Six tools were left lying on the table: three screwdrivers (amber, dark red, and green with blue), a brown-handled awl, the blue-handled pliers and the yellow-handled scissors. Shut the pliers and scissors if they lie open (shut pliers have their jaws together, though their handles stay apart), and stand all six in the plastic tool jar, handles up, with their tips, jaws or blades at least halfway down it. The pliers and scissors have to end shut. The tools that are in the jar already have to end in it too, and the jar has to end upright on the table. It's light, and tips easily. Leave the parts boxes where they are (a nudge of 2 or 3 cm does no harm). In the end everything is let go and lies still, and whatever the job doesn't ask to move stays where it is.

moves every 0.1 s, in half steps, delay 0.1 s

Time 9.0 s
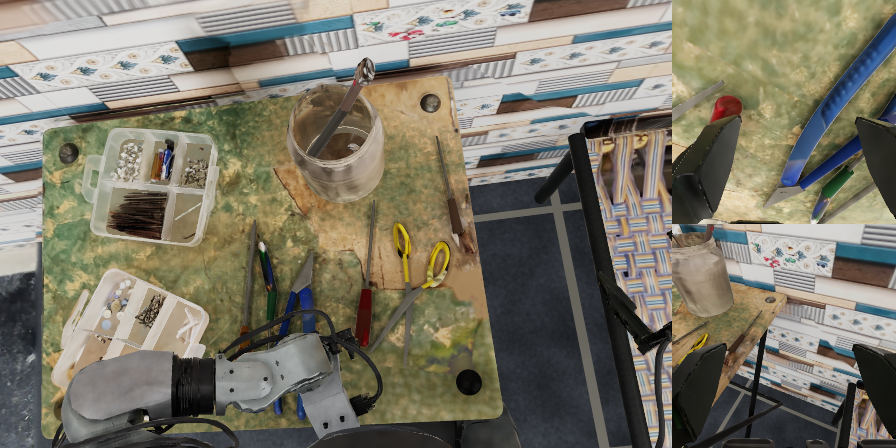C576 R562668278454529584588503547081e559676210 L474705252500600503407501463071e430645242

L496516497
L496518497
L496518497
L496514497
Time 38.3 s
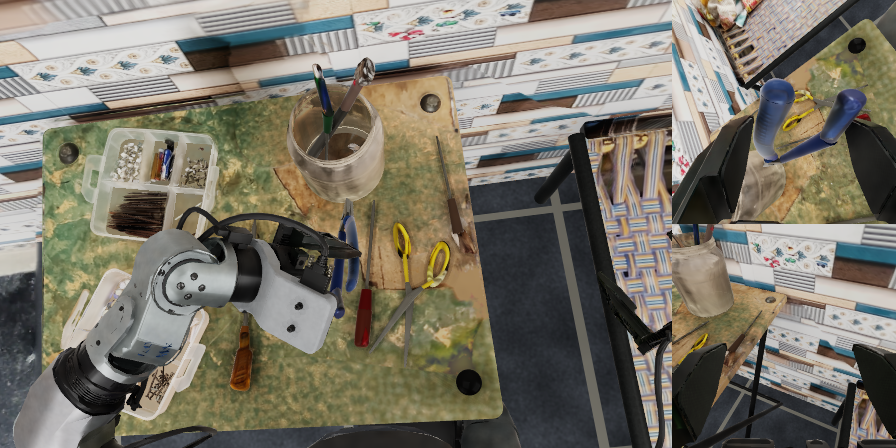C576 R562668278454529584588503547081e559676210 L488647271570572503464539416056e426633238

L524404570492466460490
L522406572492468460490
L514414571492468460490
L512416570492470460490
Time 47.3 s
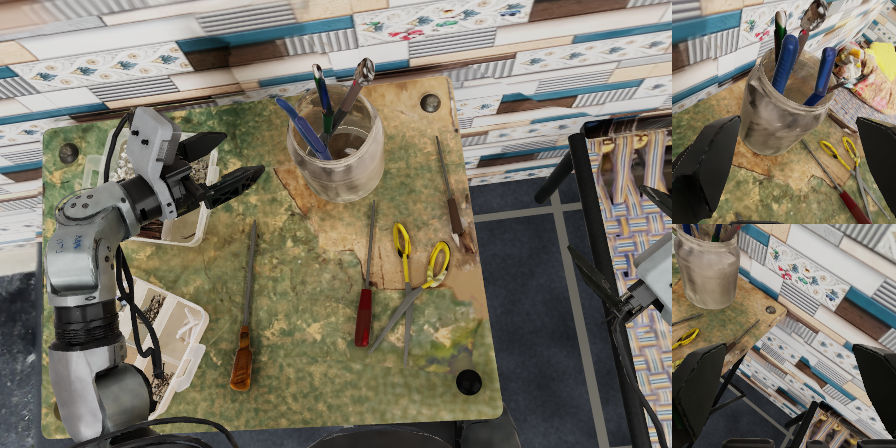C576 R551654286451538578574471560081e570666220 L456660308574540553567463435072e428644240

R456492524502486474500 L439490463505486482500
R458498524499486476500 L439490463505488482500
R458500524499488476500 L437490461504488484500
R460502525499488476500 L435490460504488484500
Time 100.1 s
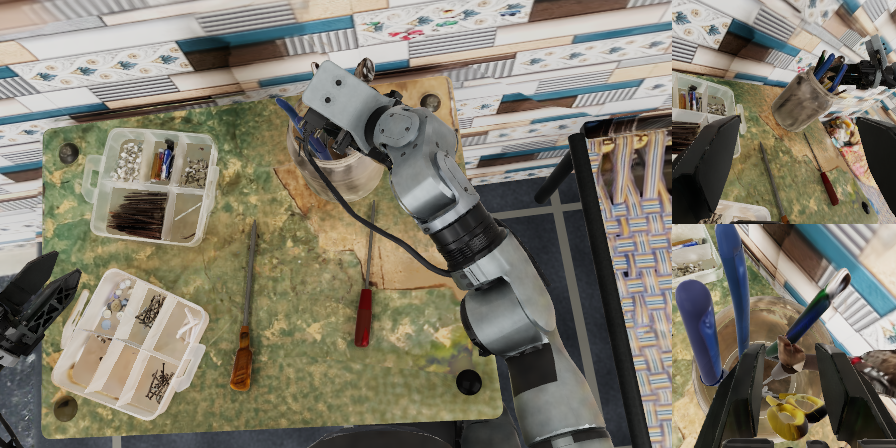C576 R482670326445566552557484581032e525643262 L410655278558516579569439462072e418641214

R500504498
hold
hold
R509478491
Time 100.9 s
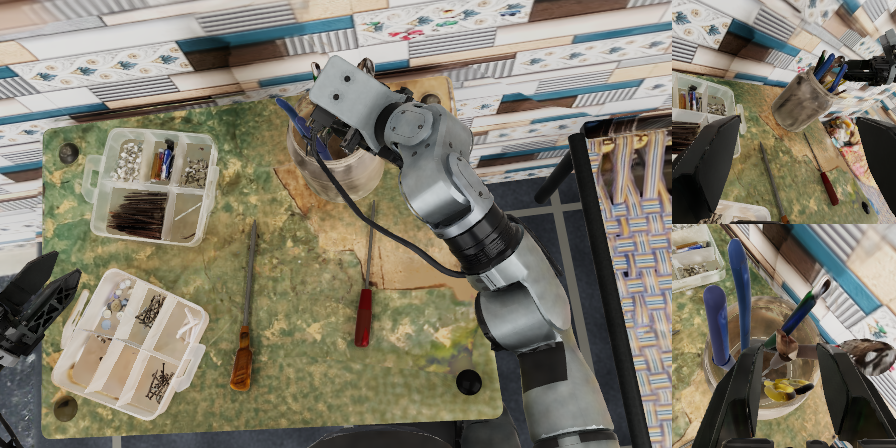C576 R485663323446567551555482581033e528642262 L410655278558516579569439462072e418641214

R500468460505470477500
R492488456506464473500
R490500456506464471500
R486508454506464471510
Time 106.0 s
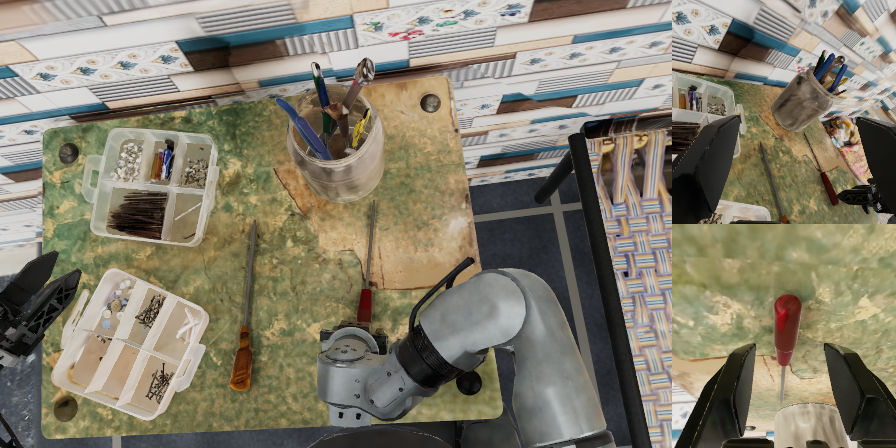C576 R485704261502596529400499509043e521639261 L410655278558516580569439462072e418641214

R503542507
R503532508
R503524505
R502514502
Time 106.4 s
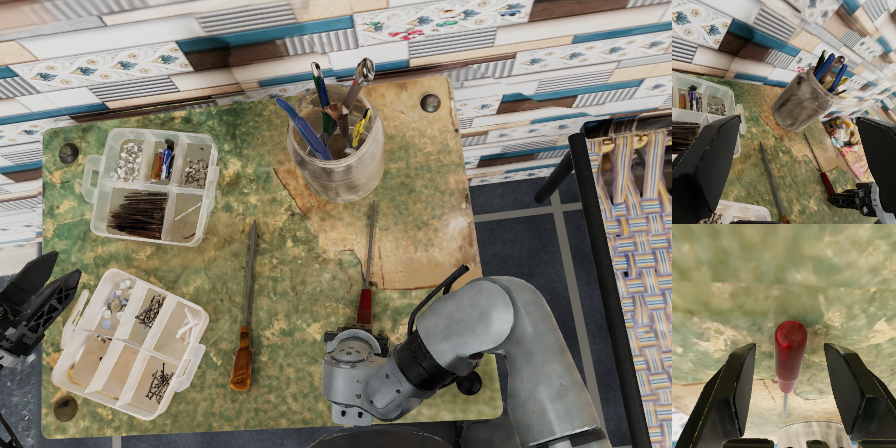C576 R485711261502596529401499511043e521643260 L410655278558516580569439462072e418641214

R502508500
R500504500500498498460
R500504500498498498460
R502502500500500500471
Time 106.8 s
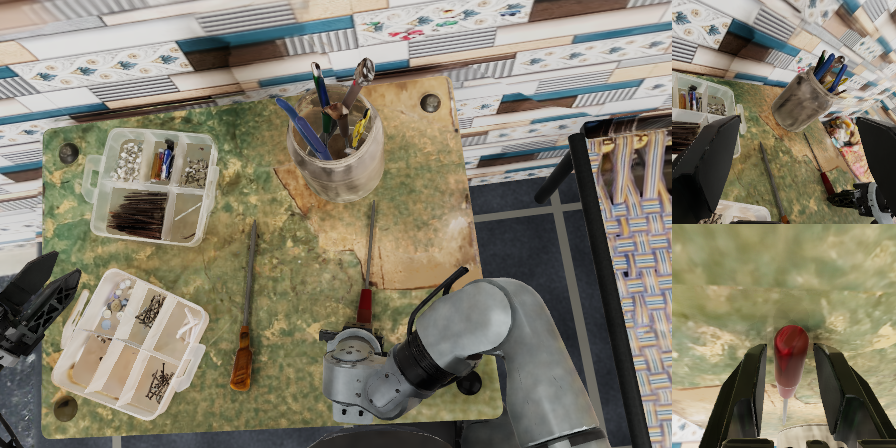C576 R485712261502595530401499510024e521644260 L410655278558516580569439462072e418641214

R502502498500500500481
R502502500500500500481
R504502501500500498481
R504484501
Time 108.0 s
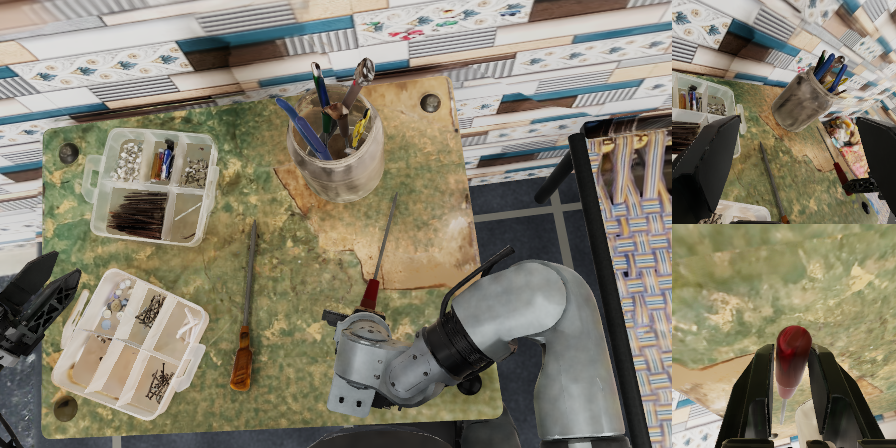C576 R487699264492597523405485527019e531638263 L410655278558516580569439462072e418641214

R484430510485526534490
R484422516485524536490
R485416518485524536490
R483408522485524536490
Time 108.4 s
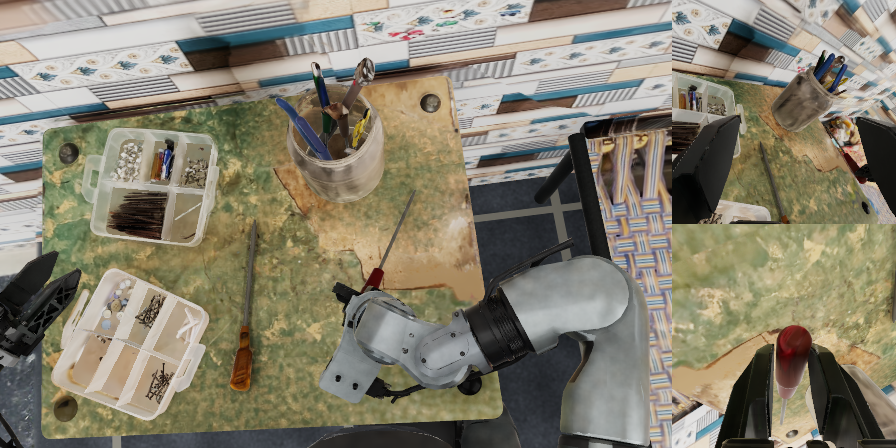C576 R486688267477596518416471546019e540637263 L410655278558516580569439462072e418641214

R482404524485524536490
R484398528487524536490
R485392532487524536490
R484386538486524538490
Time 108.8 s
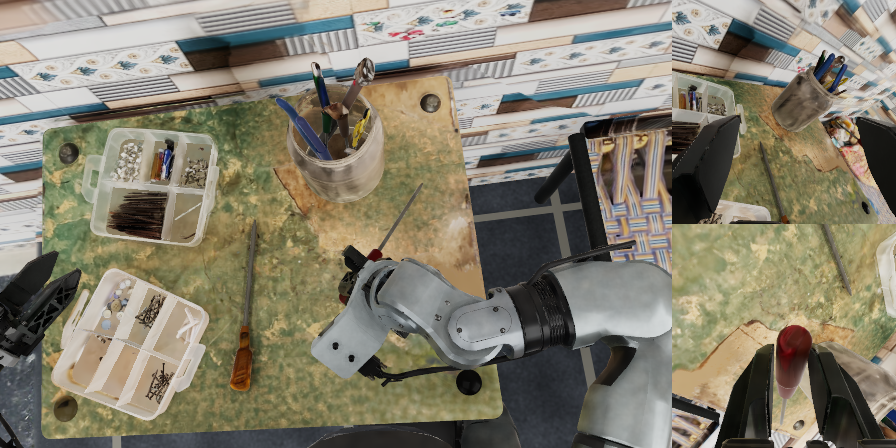C576 R485672273461591515431460561019e547634262 L410655278558516580569439462072e418641214

R486384540486524538490e508486497
R486380544486524538490
R485376546488524539490
R487374549486524538490
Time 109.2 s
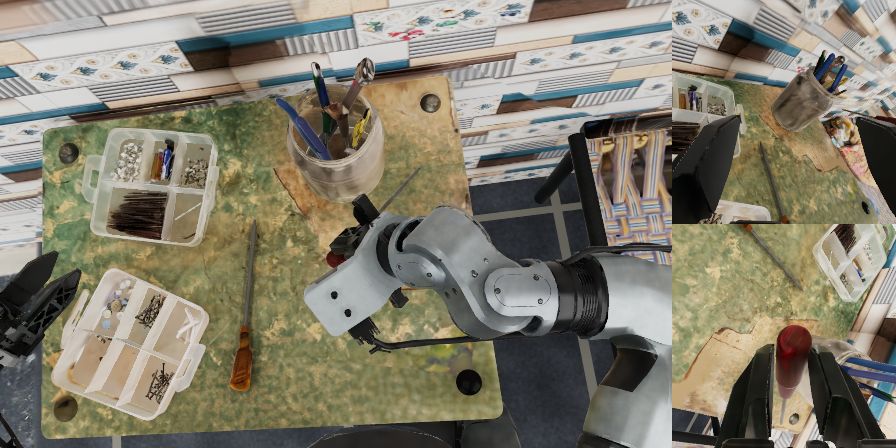C576 R484654280445582515451453574019e549631261 L410655278558516580569439462072e418641214

R487376547486524540490
R487380549484522540490
R487382549484522540490
R487388551484520540490
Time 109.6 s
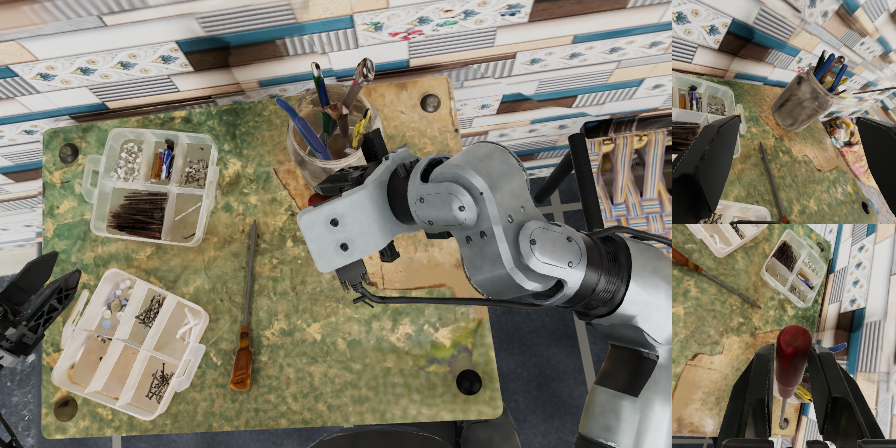C576 R482634289431570519474451583019e546626261 L410655278558516580569439462072e418641214

R487396549484520540490
R489410549484518540490
R489420549484518540490
R488446545482514542490
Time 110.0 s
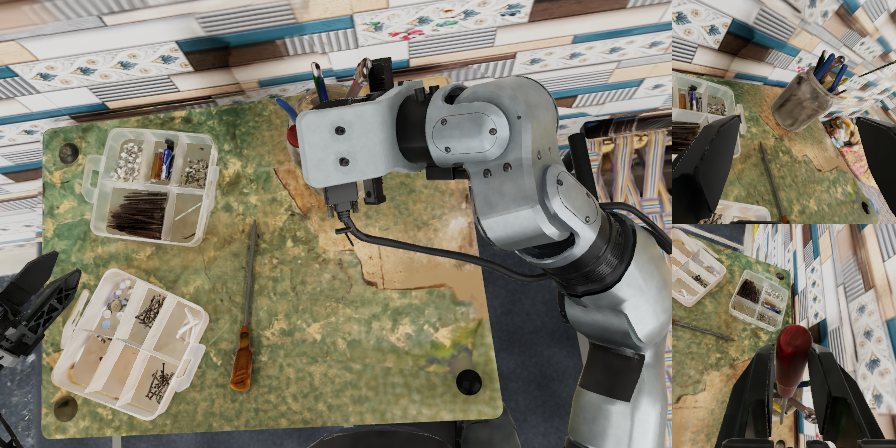C576 R480618299419554522496457590019e541621262 L410655278558516580569439462072e418641214

R486466542480510542490
R490494527483504532490
R494510515489500521490
R495516503494496513490
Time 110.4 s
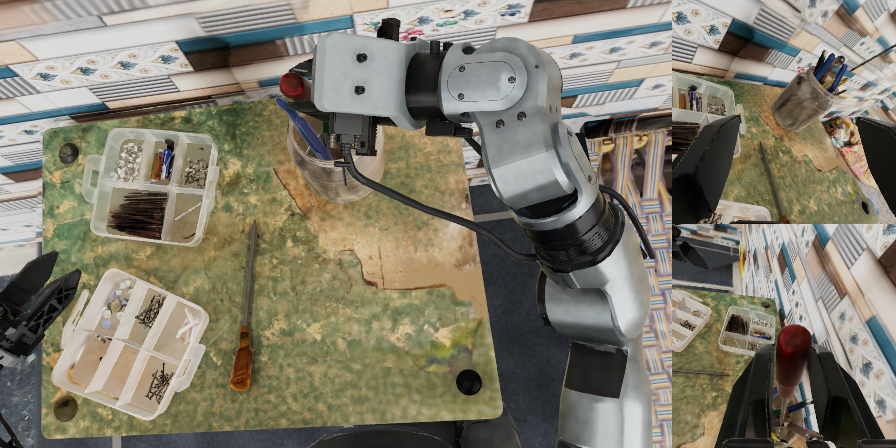C576 R479617307411540523511469594019e538623262 L410655278558516580569439462072e418641214

R490508497498494512490
R491502495501494510490
R491498495501494508490
R491498493501494508490
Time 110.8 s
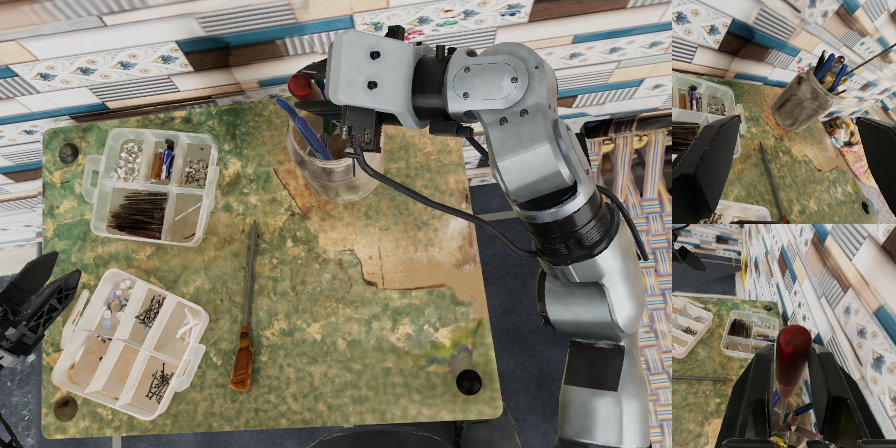C576 R479621309410537522513474596019e538627263 L410655278558516580569439462072e418641214

R493498495499494508490
R493500495499494508490
R491494493501494506490
R493492493501496506490
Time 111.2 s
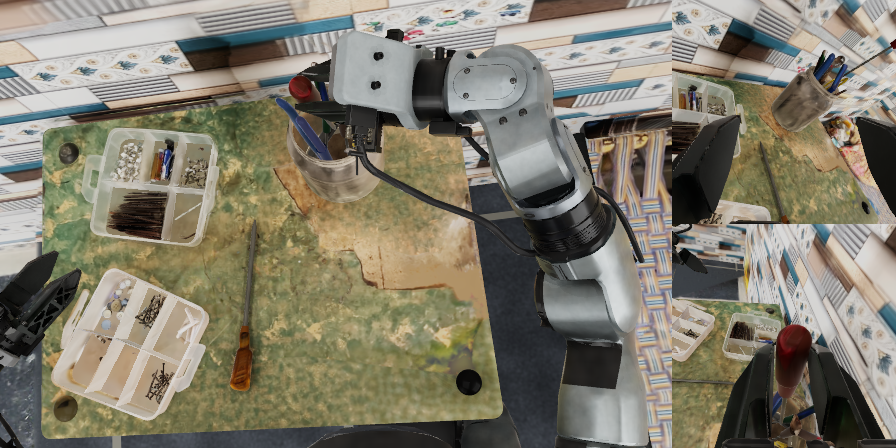C576 R479624309408535520512476596019e539629263 L410655278558516580569439462072e418641214

R493488493501496504490
R493486491503496505490
R493486491504496503490
R493484489504496503490
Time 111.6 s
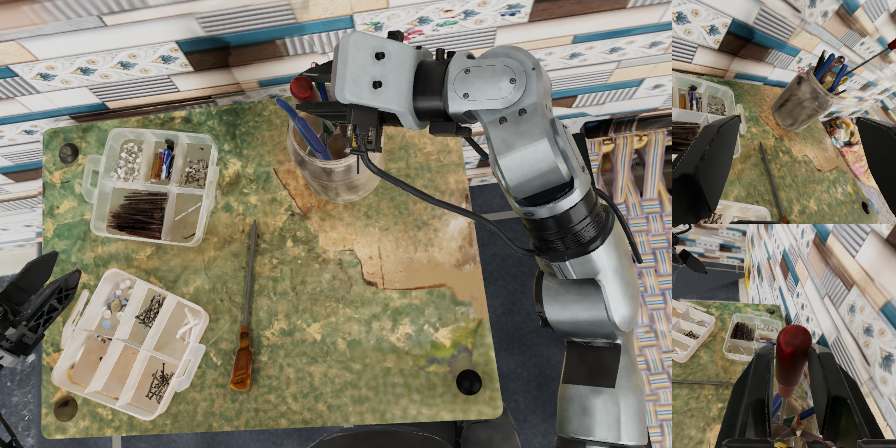C576 R479625309408534520513477596019e539630263 L410655278558516580569439462072e418641214

R493484491504496503490
R495486491
R497490495
R498494498
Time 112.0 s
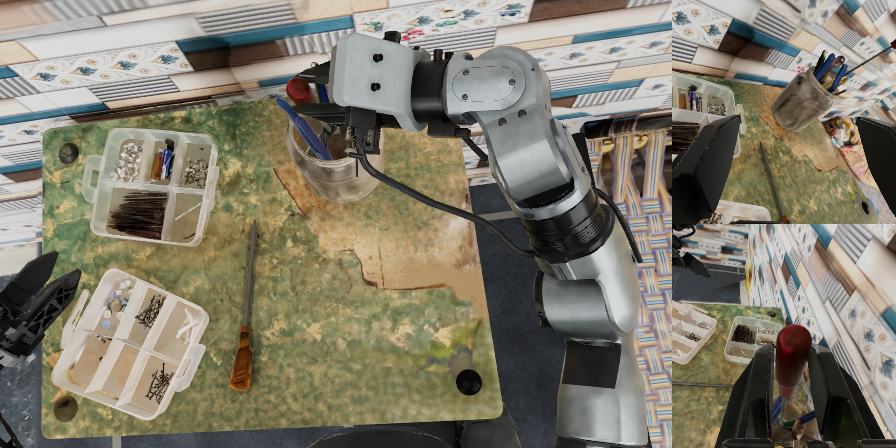C576 R478623309408533519512476596019e538630263 L410655278558516580569439462072e418641214

hold
hold
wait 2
R518504505497504506490
R533508507495508509490
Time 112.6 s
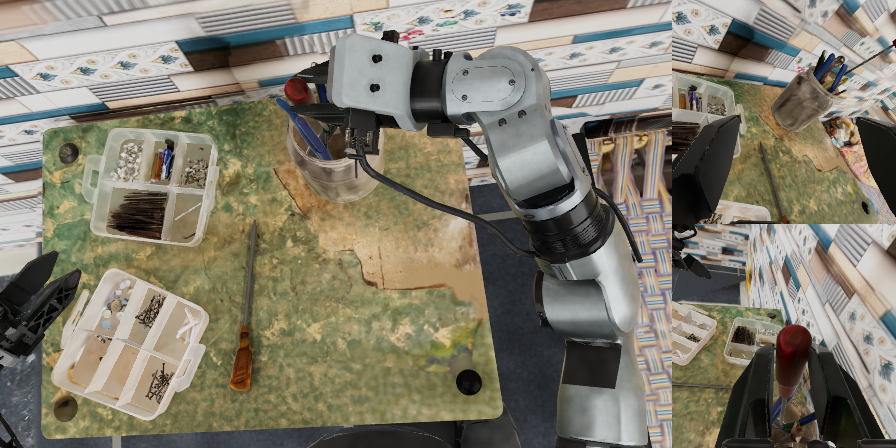C576 R478623308407532519512475596019e539630263 L410655278558516580569439462072e418641214

R527532508495506507490
R507552507495502503490
R497566508
R495568507498500502490
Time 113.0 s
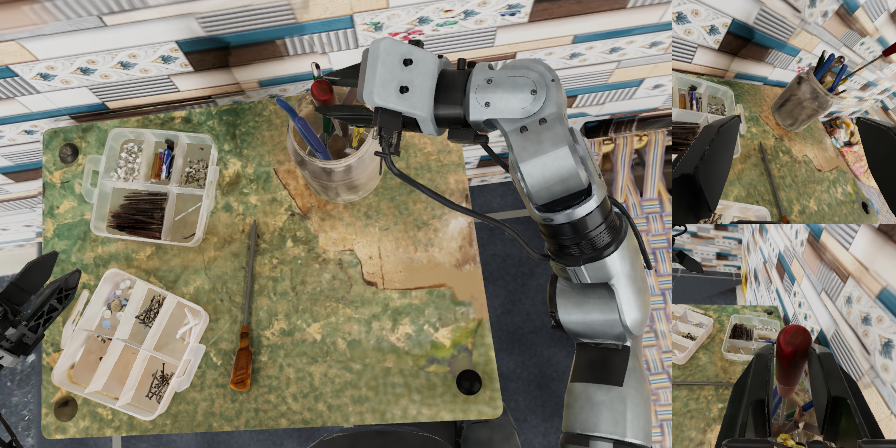C576 R483630310407530522516480597019e542636263 L410655278558516580569439462072e418641214

R497568510
R497570510500502500490
R498572512500502498490
R500574512498504498490
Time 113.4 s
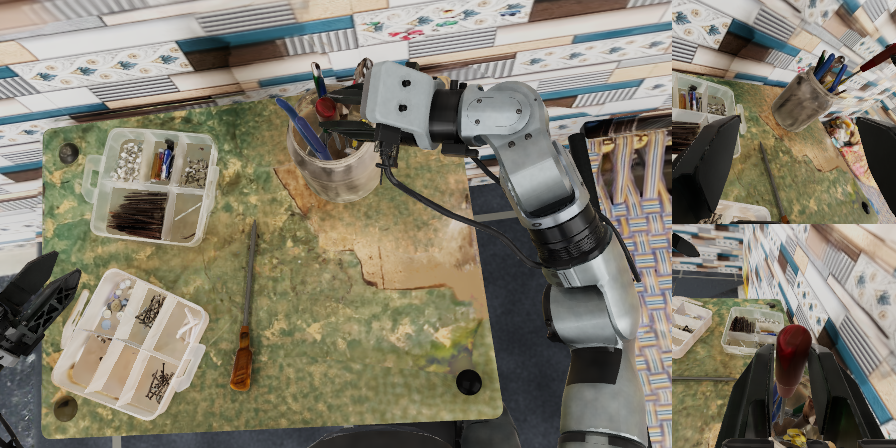C576 R482642312407529522517482597019e543643262 L410655278558516580569439462072e418641214

R499548508
R499544508
R499544508498500498490
R499550508
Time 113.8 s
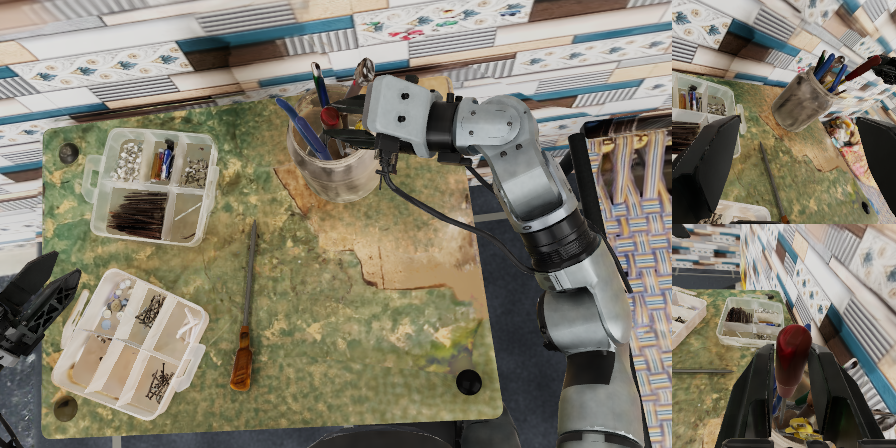C576 R482650313407529523518483597019e543648261 L410655278558516580569439462072e418641214

R499534504
R500530502
R500530500
R498532500498500498490
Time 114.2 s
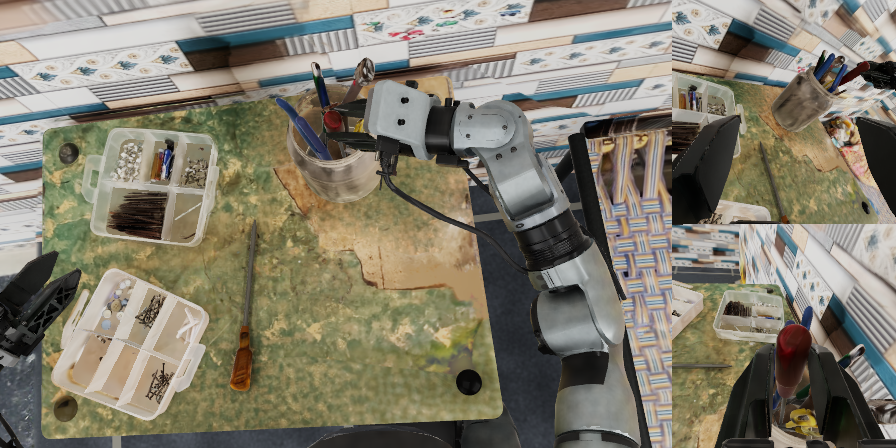C576 R482656315407529523519484597019e542650260 L410655278558516580569439462072e418641214

R498528500
R498524500
R500524500
R498524500
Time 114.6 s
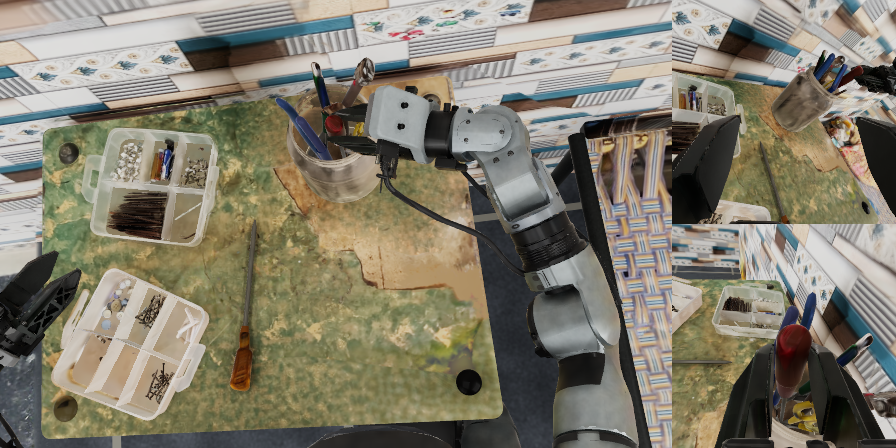C576 R482659315407529523519484597019e541651260 L410655278558516580569439462072e418641214

R498522500
R498518498
R498512498
R498510498
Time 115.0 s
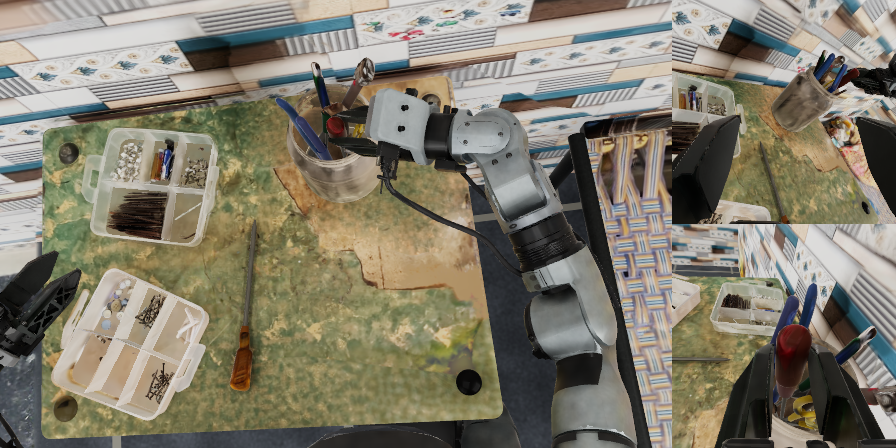C576 R482661315407529523519484597019e540651260 L410655278558516580569439462072e418641214

R498508498
R497506495
R497506495
R497504495
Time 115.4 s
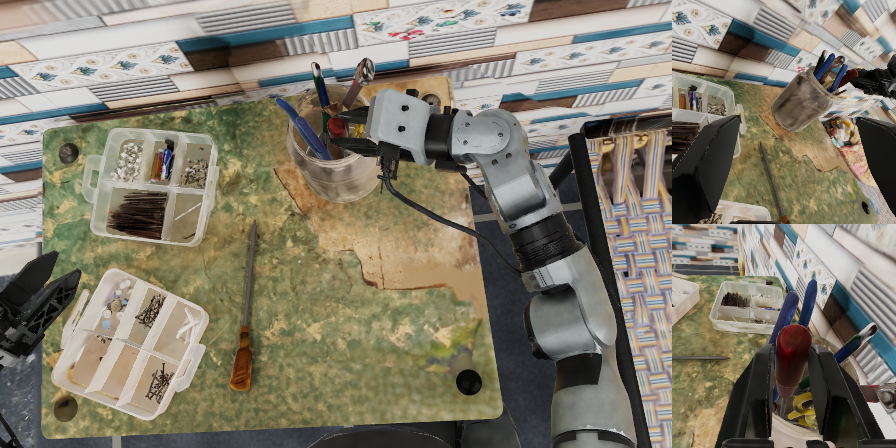C576 R482662316407530523519484597019e540651260 L410655278558516580569439462072e418641214

R499504496
hold
hold
hold
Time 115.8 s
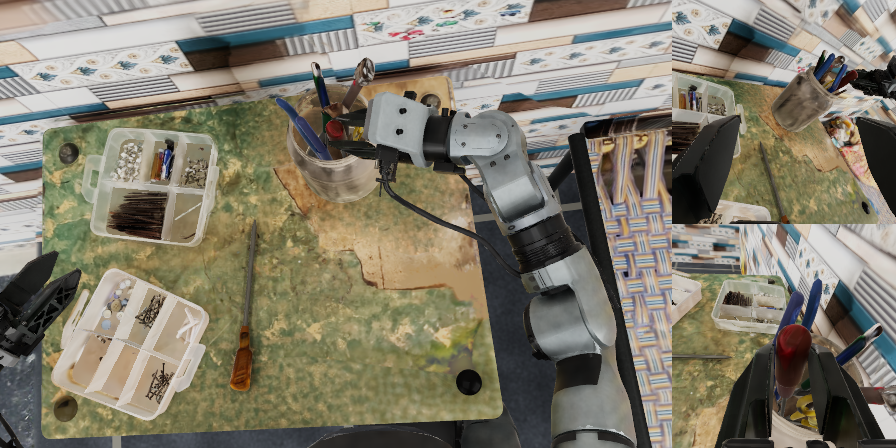C576 R482662315407530523518484597019e540652260 L410655278558516580569439462072e418641214

hold
R500500500498502502518
R500500502498502502518
R500500502500500500514
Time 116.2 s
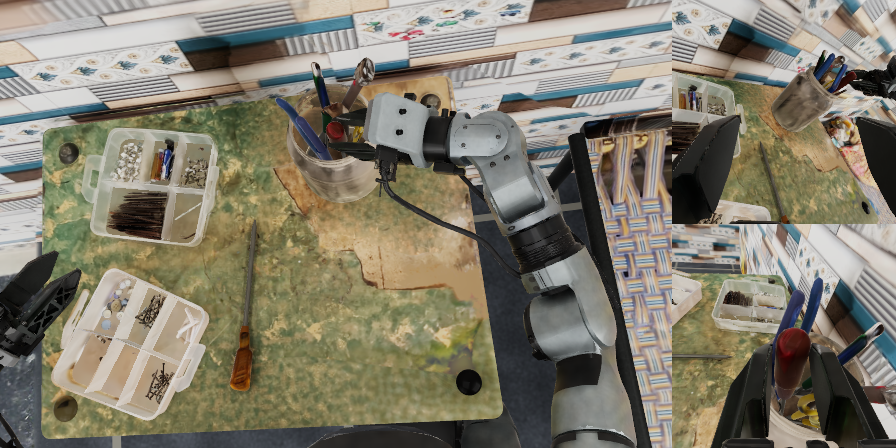C576 R482662315407530523519484597028e540652260 L410655278558516580569439462072e418641214

hold
hold
hold
hold
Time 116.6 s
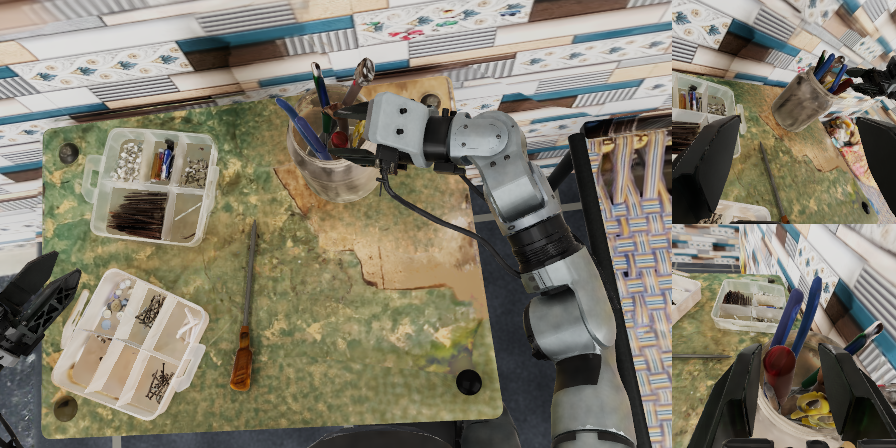C576 R482663315407530523519484597035e541652260 L410655278558516580569439462072e418641213

R515484496 L523520505490502503476
R529468494 L545540510479502507476
R525468492 L549532513481504505486
R530476488499500506500 L551524511487506508500
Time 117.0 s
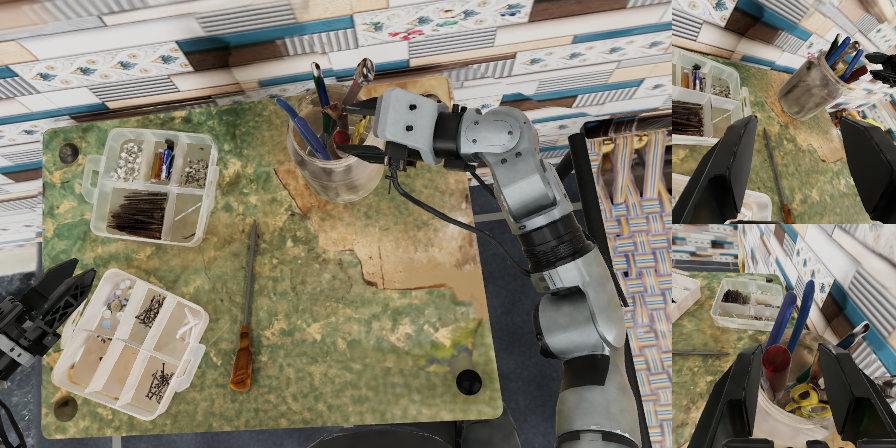C576 R485659315408531523519483597035e543651259 L413661278557526578571437468050e418641211

R540482488503502510500 L552538505482504512500
R550478487504502513500 L561550501478504513500
R557480480508502515500 L563548495482504514500
R568486477510504516500 L561548486484504516500
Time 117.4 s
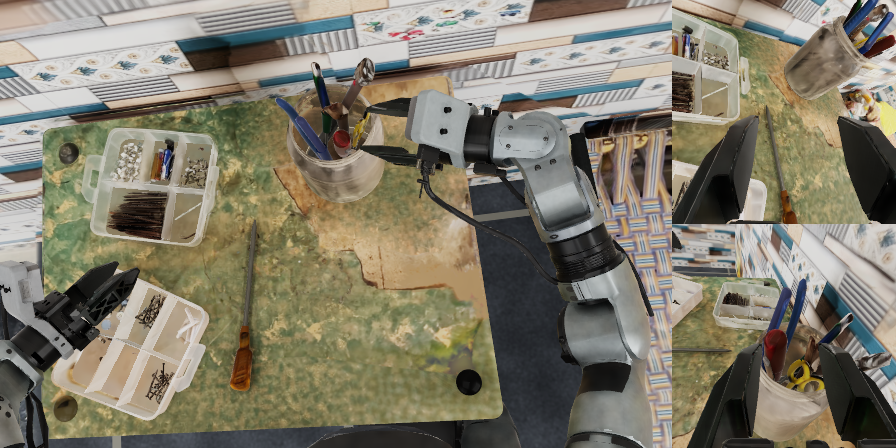C576 R493657313407527525521483596035e549653257 L422670278556540572575439475049e418642208

R572488474512504518500 L559548482483504518500
R545484480508502513500 L542526490490504513500
R548484479508504511500 L539526479492504515500
R559488472507506511500 L539536467489502519500
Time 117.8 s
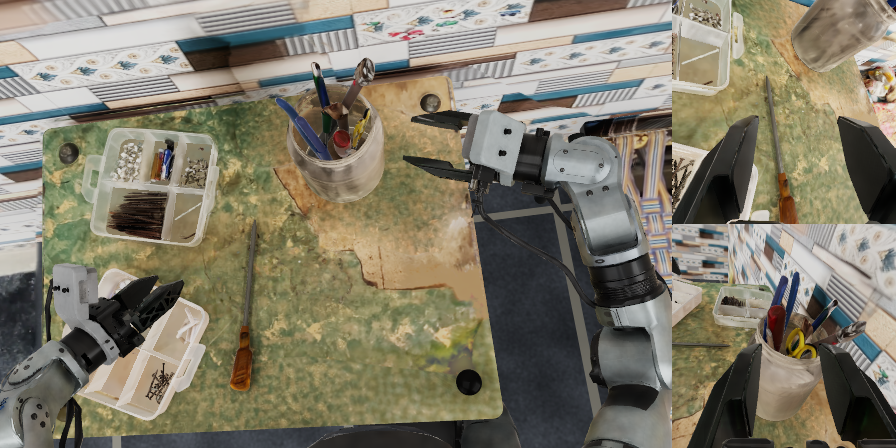C576 R504657310406519529525480595035e558658250 L431678275553553566581444480049e419644204

R575492468506508513500 L548544458487502522500e509530465
R574486464508506513500 L543536456488502525500e511530465
R574486462508506511500 L538534449488502527500
R574486460509508509500 L532534446486502528500
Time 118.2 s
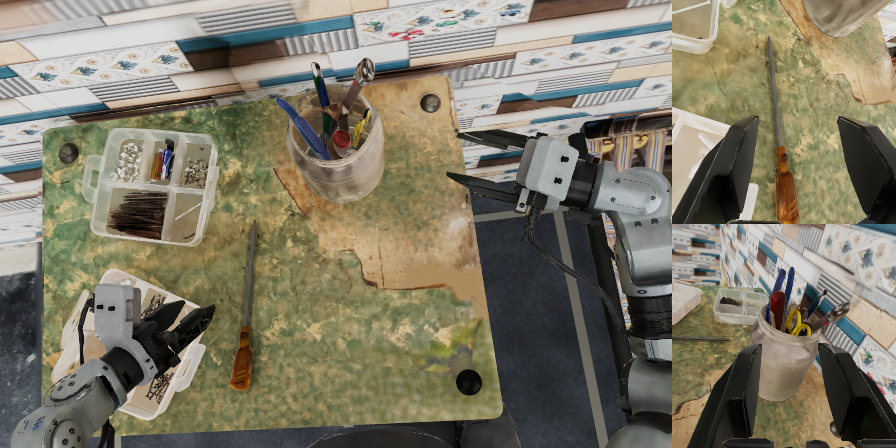C576 R517657304407513534531479593035e564661242 L438686268545565561587454485049e420648198

R572486460509508509500e524516445 L527526449490500527500
R573484458509510509500e522514443 L522522449490500527500
R575486458509512509500 L520522448492498527500
R573488454507512507500 L515518454492498529500
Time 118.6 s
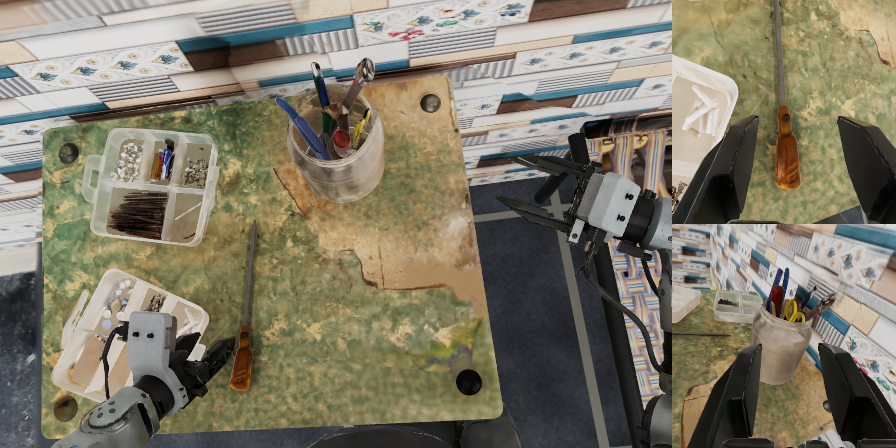C576 R529656297409507540537478590035e569663232 L442691258533576556594468488049e422649191

R572486452509512507500 L512518459492498529500
R572484452509512505500 L510516461492498529500
R570484449509514505500 L507518469494496527500
R568486449507514505500 L508518475494494525500
